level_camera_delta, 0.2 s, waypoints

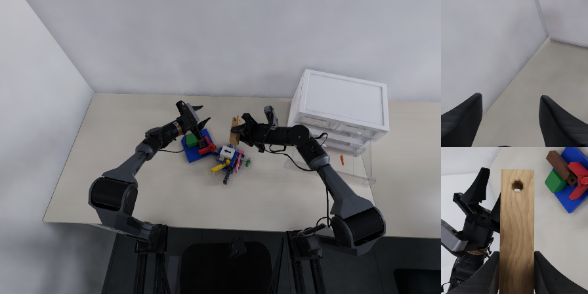R 49 671 401, -78 51 37, 41 86 -31, 26. L -74 733 525, 65 32 68, 54 44 -72, 48. Camera 992, -1 89 46, 100 1 0

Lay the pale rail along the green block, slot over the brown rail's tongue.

R488518498484500508488 L514505462502517502501
